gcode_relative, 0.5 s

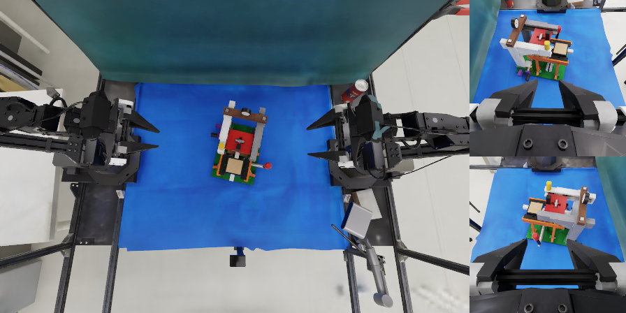R 5 -198 300, 1 81 -59, 100 0 1, 64. L 1 213 307, 2 -82 -57, -100 -1 -1, 34. Camera -147 15 801, 21 -2 -98, 2 -100 2

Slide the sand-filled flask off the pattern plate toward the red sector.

T1 G91 G1 X0.0 Y0.0 Z0.0 A0.0 B0.0 C0.0 S64.8
T2 G91 G1 X0.0 Y0.0 Z0.6 A0.0 B0.0 C0.0 S33.9
